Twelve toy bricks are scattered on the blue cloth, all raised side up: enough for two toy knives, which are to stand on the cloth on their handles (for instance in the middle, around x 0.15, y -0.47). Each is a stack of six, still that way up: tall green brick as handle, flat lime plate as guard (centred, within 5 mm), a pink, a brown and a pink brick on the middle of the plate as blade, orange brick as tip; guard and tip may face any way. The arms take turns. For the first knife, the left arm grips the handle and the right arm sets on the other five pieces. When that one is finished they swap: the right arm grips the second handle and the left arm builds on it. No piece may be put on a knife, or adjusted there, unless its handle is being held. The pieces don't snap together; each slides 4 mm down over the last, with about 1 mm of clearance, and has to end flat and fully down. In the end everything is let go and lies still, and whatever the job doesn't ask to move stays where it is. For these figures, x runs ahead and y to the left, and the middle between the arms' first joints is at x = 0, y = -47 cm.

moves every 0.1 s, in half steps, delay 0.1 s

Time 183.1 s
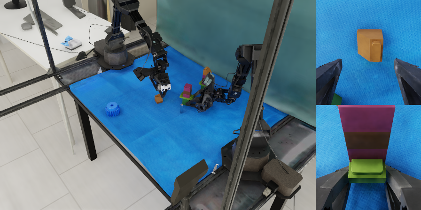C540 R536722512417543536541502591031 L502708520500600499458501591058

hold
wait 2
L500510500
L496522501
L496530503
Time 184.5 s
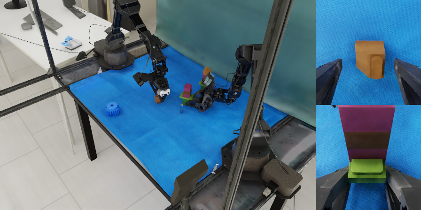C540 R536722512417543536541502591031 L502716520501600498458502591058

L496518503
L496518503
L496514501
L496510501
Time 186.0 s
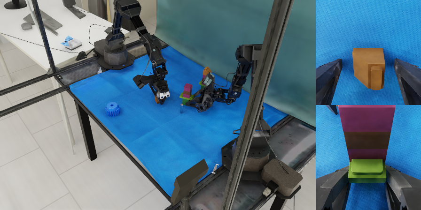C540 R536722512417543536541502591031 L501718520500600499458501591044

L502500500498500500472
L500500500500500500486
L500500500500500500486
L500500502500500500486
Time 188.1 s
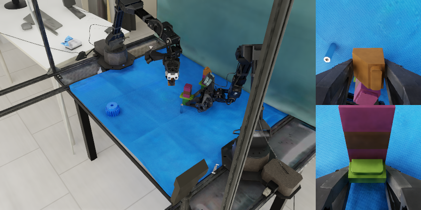C540 R536722512417543536541502591031 L518687516499600499500501600031

L553454489498524498490
L553470491498522498490
L555480491498522498490
L549494492498524498490
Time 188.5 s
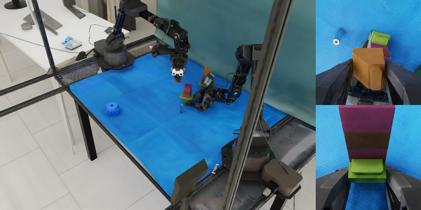C540 R536722512417543536541502591031 L525683515499600498515502599031

L544502495498524498490
L530500499498514498490
L525500502498512498490
L521502503500516498490
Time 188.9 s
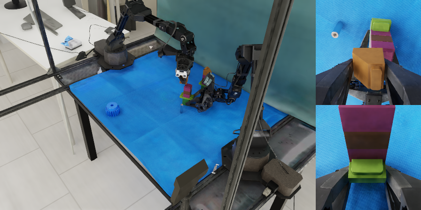C540 R536722512417543536541502591031 L531685515499600498529502596031

L521502503498514498490
L519502505497508496490
L519500505
L515502508
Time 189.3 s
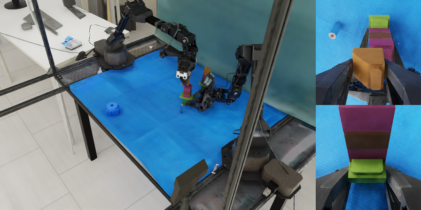C540 R536722512417543536541502591031 L533687515499600498536502593031

L513504508
L514508510
L511504508
L509500507
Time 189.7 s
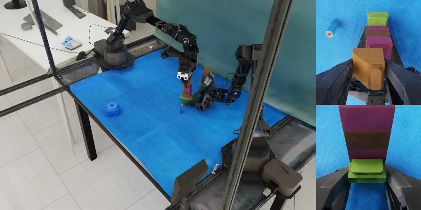C540 R536722512417543536541502591031 L534688515499600498536503593031

L507496507
L507494505
L507494505
L507494505
L507494505
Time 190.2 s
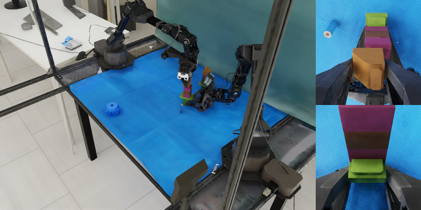C540 R536722512417543536541502591031 L534689516499600498536502593031

L504494501
L504494501
L502494500
L502494498
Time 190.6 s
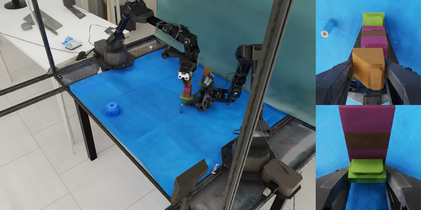C540 R536722512417543536541502591031 L535688516499600498535502594031

L502496500
L500496498
hold
hold
L500496498
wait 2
L500496498
hold
L503502504
L505504507500502500490
L508506509
L508508513500502502490
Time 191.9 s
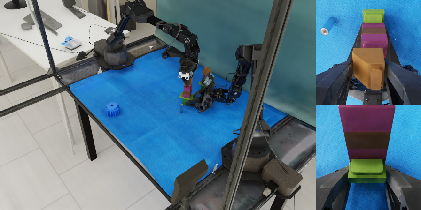C540 R536722512417543536541502591031 L536688517500600497536502593031

L504508510
L499510508
L496512503
L494516503
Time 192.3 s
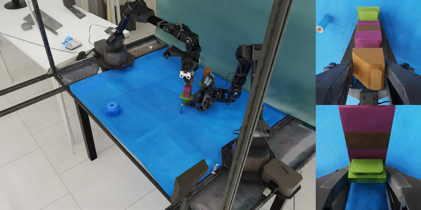C540 R536722512417543536541502591031 L537688518500600497537503593031

L496514503
L494516503
L494516503
L495516505
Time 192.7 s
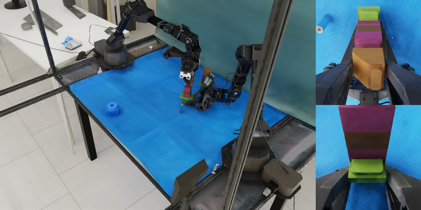C540 R536722512417543536541502591031 L537689517501600497537503593031

L495514505
L494512503
L494512503
L494512503
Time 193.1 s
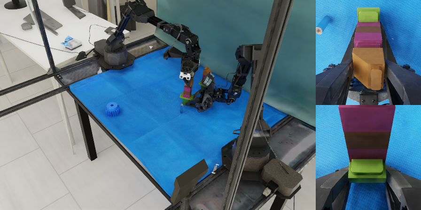C540 R536722512417543536541502591031 L537690518500600497537503593031

L496510503
L498506502
L498506502
L498504500
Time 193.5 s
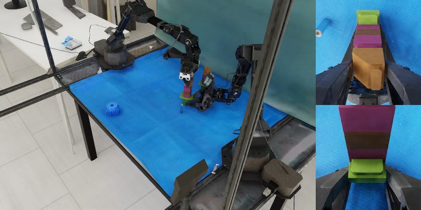C540 R536722512417543536541502591031 L536690518500600497537503593031

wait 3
L500502500
L498502498
L495508497
L496510499502500502490
L496510499
